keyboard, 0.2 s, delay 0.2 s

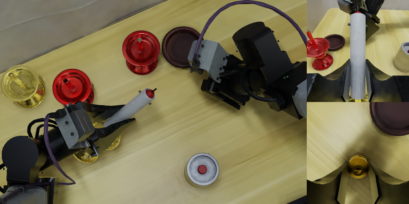R 133 934 257, -57 79 22, 33 -2 95, 35. L -51 836 178, 89 -5 46, 46 -2 -89, 24. Camera 958, 0 97 23, 100 0 0

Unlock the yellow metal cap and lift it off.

R> r1 z31 L> x10
